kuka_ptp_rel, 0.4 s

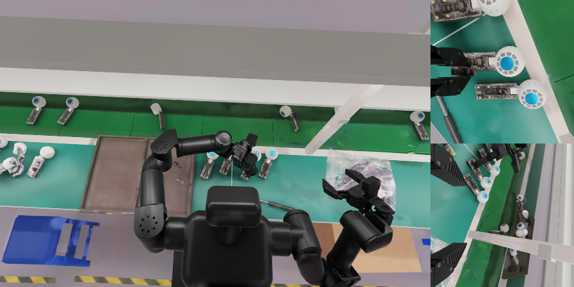R joints 26 -21 -75 -153 0 73 97, 265 -445 270, 73 34 -59, 40 -91 -2, 108. L joints -77 13 -94 -87 155 39 63, 325 -136 56, -12 -23 -96, -44 -86 26, 17. Camera -33 44 1276, 39 0 -92, 3 -100 1

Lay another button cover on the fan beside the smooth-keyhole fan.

L: PTP_REL {A1 -0.15, A2 0.21, A3 0.03, A4 1.10, A5 -0.22, A6 1.05, A7 -0.62}
L: GRIP(4.6)
